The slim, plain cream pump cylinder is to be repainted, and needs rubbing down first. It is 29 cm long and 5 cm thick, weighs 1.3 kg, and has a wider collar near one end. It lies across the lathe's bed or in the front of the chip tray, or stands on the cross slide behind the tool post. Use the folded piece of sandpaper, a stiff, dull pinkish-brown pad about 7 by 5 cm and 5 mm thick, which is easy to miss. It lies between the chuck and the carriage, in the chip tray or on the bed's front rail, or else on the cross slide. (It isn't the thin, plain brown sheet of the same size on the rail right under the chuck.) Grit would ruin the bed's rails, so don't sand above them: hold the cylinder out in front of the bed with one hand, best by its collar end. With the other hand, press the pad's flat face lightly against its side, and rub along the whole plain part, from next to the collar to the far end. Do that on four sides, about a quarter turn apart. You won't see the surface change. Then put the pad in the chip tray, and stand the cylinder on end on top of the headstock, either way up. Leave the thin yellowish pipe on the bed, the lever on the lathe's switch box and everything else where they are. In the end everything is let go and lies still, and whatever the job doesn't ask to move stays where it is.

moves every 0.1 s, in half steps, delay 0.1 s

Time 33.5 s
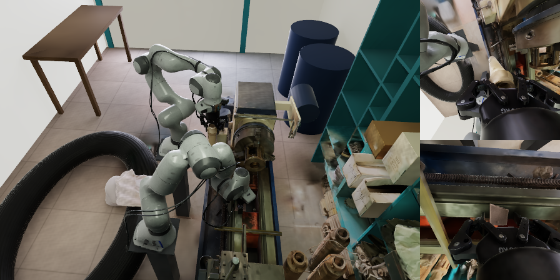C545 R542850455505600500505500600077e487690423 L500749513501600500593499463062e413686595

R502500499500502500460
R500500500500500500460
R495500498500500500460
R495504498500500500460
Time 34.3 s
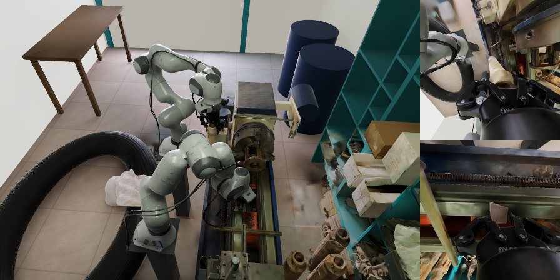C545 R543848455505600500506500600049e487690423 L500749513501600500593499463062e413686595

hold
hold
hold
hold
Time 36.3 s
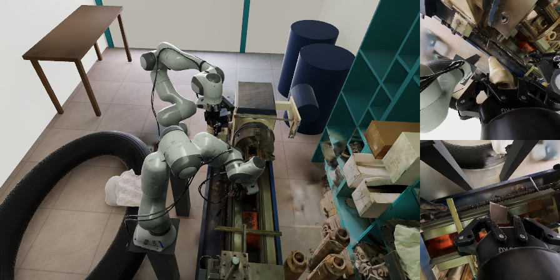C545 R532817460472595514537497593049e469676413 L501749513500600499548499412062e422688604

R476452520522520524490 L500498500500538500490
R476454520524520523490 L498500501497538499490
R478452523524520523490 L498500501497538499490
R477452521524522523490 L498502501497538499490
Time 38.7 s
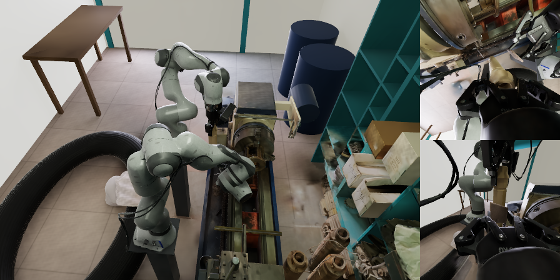C545 R506764495463509592593500537049e452670411 L500749513499600498457497410062e440694617

R492488532504502500490
R496490527
R497490520503504501490 Le514504504
R499492514 Le515504506
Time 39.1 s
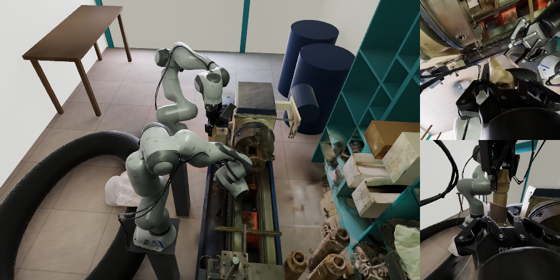C545 R503762501464506593593500536049e450670413 L500749513499600498457498410062e440694617

R499494514
R498494517
R499494519
R498496517
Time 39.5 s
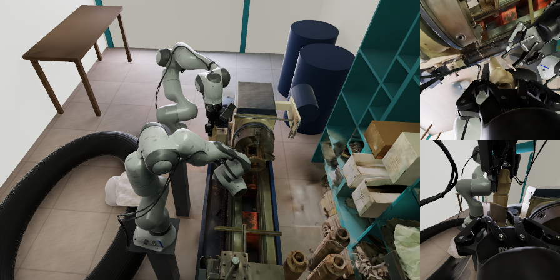C545 R502762503465506593594501535049e449670413 L500749513499600498457497410062e441695617

R501496511
R503494505
R504494503
R504494503
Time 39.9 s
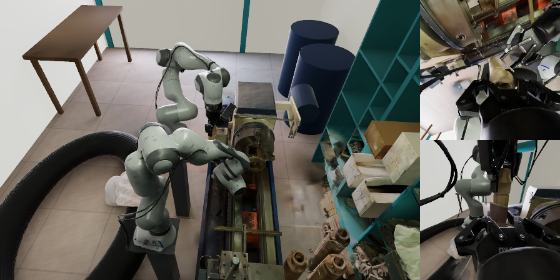C545 R502762505465506593594501535049e449670413 L500749513499600498457497410062e441695617

R504494503
R504494503
R502496504
hold
hold
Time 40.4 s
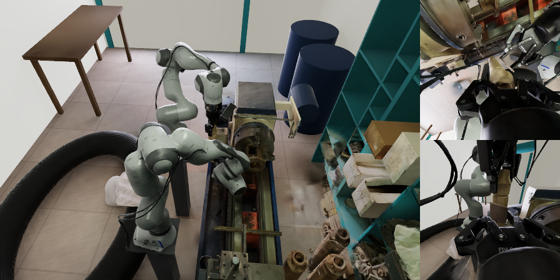C545 R502761505465506594594500535049e449670414 L500749513499600498457497410062e441695617

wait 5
R499496507503500501490 L502500499
R497492515 L501500502502500499490
R494486522505500502490 L501500502504500498490
R494480522
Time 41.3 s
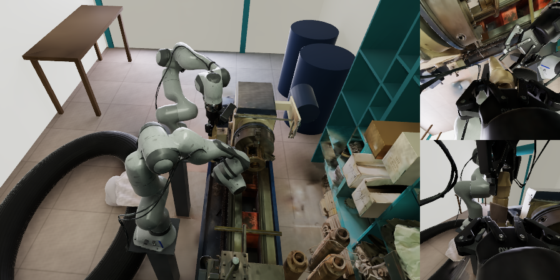C545 R502760507465503594594500535049e449670414 L500749513499600498457498410062e441695617

R494498515504500503490 L502498499504498498490
R496516509 L503498496
R494532510504498503490 L503498496503500496490
R496538509503498501490 L503496496
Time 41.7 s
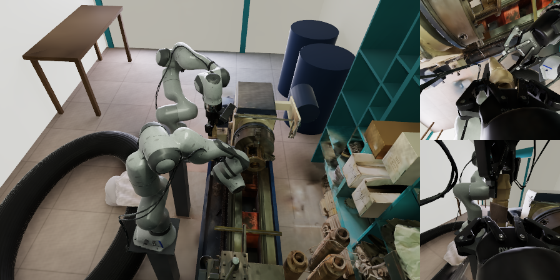C545 R501760509465500594594500535049e451671414 L500749514500600500457500410062e441694617

R496538509503498501490
R496538509 L502500499504500498490
R494540510503500501490
R492540511 L500500500506500499490
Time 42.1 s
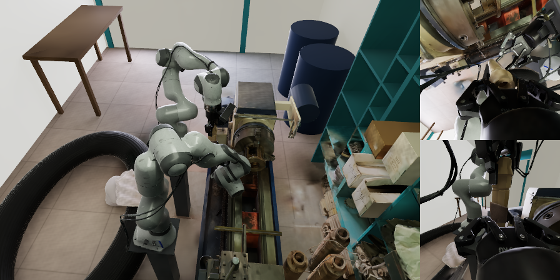C545 R501767510465497594594500535049e461673413 L501749513501600501457502410062e441694616

R492542511503498501490
R495544512503498501490 L499500503
R496546514505498502490 L499500503504500500490
R493550513 L499500503506500499490
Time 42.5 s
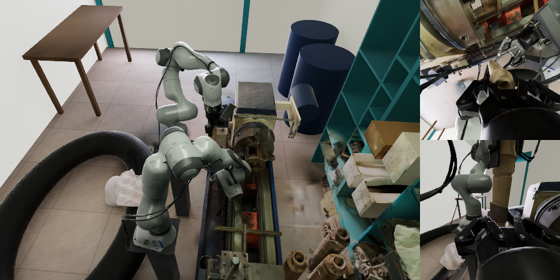C545 R500776512465494594594500535049e471678412 L501749513501600503457503410062e442692615

R492550515503498501490 L499500503506500499490
R494548515503498501490 L500502504506500499490
R494550515505500502490 L500500504506500499490
R492556515505500502490 L500500504506502499490
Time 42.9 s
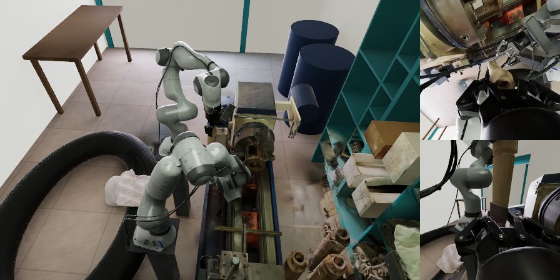C545 R499785515465491593594500535049e484685412 L501749514502600506457506410062e442691614

R492558518505498502490 L499500503507502501490
R493556520 L500502504507500501490
R494558522504498500490 L500502504507500501490
R490558524505500502490 L499500503507500501490
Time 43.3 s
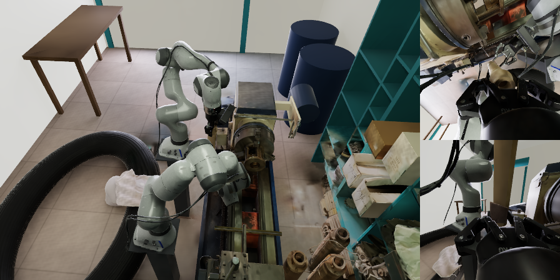C545 R498796518466486593594500535049e495695413 L501749514502600509457509410062e442690612

R497512504501500502490 L499500503504500498490
R505464484495498498490 L500500500497500495490
R511426469490498494490e423410496 L501502502493502495490
R502430474491498496490e422418499 L500504504493500495490
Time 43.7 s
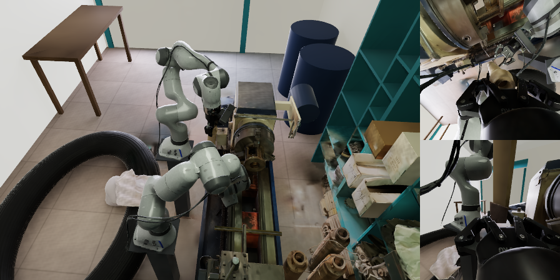C545 R499796518466486593594500534049e496697413 L501748513504600509457509410062e442690612

R498446483493500499490 L500506504495500496490
R503450485 L503504501495500496490
R505446484495500498490 L502504499494502494490
R501446486493500499490 L500504500494500494490
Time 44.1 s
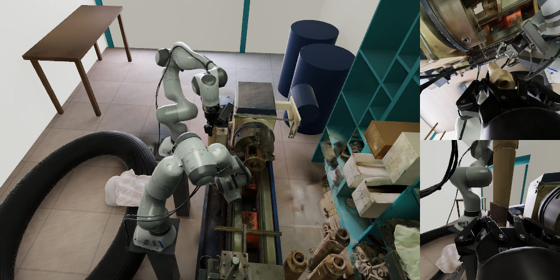C545 R500784514465491593594500535049e482684413 L501748513507600503457506410062e441693616

R499450489493500499490 L501506502494500494490
R499450489495500498490 L500506500495500496490
R500454491495500498490 L502504499494502494490
R500454491 L502504499494502494490
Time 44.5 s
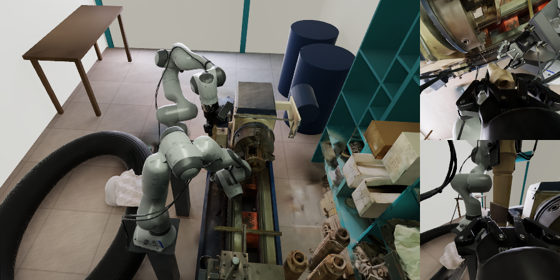C545 R501773512465496594594500535049e468676413 L501748513510599499457503410062e439697619

R499456494496498500490 L502504499494500494490
R497460495496498500490 L502504499495500496490
R496476497 L502504499
R495480498 L499504498498500496490
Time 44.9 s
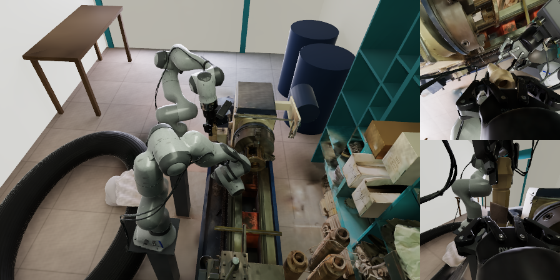C545 R501765510465499594594500535049e458672413 L502748513513599495457501410062e437700621

R497480499500500500490 L501504497
R499476498497500499490 L501504497497500495490
R497482499
R496486500
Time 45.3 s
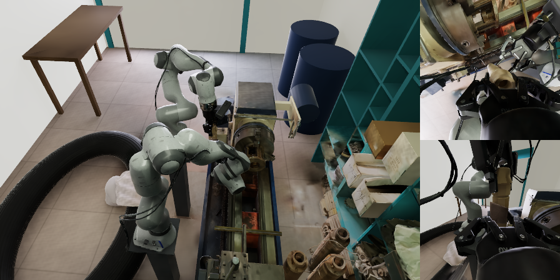C545 R501762509465501594594500535049e453671414 L502749513515599494457501410062e437701622

R496488502 L502502499498500496490
R498484501
R498480501497500499490 L502500499496500497490
R496482502
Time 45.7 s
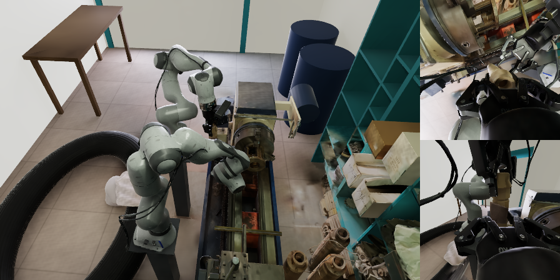C545 R502759509465501594594500535049e451670414 L502749513516598493457501410062e436702623

R495490503
R495498503
R495500503
R496498502
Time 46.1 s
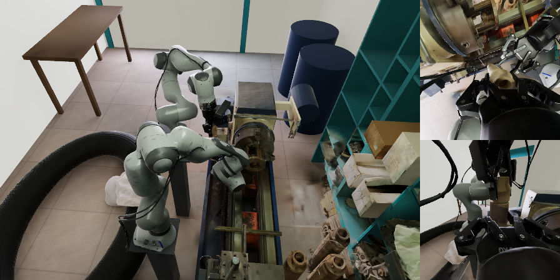C545 R501758509465502594594500535049e448670414 L502749513516598492457500410062e435702623

R496498502
R496498502
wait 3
R500510496 L500500500499484498490
R503520489 L500500500500468500490
R506530481 L500500500502460499490
R510530476 L501498502503460501490
R509518484 L499498507503462501490
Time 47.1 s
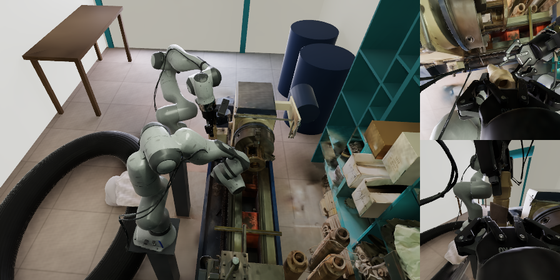C545 R501761508465501594594500535049e451671414 L502749512518598495478499402062e432700620

R505506493 L498498508501462502490
R503502496 L498498508503460501490
R503502494 L497498506503460501490
R503504494 L498498505503462501490
